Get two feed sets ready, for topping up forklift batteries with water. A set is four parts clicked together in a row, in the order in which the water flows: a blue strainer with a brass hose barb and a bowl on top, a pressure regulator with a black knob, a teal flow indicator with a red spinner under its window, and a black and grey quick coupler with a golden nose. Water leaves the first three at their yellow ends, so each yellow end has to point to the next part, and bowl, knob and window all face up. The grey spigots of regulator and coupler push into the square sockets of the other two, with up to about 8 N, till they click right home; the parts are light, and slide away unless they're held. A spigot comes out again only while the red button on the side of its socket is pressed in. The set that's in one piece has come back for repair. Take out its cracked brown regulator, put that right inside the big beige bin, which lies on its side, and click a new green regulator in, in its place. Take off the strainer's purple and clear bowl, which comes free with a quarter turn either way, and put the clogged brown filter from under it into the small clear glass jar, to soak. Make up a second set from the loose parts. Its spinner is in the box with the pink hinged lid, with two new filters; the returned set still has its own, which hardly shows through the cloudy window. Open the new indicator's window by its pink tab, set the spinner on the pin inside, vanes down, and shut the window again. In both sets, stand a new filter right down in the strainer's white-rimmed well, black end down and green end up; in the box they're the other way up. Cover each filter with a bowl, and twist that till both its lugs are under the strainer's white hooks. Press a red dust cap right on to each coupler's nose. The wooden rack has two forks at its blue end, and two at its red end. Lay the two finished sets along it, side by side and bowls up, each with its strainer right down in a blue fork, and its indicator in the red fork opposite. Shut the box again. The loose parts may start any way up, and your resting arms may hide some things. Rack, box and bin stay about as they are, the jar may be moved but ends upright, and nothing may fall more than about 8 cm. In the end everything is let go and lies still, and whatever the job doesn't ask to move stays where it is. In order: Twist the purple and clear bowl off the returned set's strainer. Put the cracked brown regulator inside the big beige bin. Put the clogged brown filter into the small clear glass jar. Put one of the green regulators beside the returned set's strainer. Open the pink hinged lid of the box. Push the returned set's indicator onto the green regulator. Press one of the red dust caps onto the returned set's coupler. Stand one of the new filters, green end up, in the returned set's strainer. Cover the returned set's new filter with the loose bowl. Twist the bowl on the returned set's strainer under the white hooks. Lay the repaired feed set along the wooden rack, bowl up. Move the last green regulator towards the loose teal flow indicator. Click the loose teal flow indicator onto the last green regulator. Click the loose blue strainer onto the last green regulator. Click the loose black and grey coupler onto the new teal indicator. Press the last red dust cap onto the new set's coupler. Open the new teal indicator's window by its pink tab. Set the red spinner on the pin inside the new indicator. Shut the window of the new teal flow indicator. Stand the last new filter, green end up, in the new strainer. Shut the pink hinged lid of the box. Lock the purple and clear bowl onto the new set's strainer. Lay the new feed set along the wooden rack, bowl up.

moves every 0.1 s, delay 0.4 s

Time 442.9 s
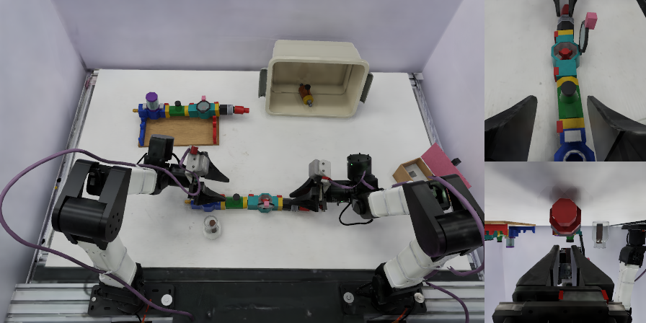C558 R539727358404525510490501401017 L499717361599516496495502400050

R500500499500500500532 L500500501500500500462
R500499500500500500505 L500500500500500500489
hold
hold
hold
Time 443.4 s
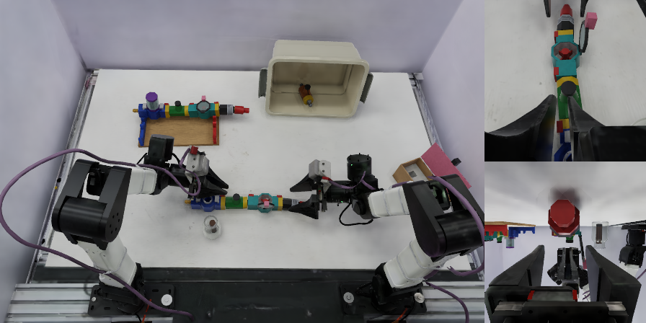C558 R539727357404525510490500401057 L499717361599516496495502400004

hold
R500507501 L506487496500499507500
R500516501 L512474492500498513500
R501517501 L512472493501498513500
R501523500 L517467492503497516500
R501523501 L518475488500495519500
R500517502 L515486488497495518500
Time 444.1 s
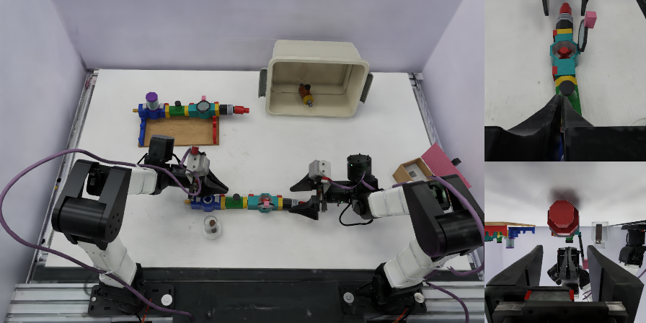C558 R539727358404525510490501401059 L500717360598518495495499400000

R501512502 L519486485498494519500
R500503503503500500500 L520488485499491520500
R500501503503500500500 L516491489499492517500
R500502502 L519492487500492516500
R500502502 L516495493501491516500
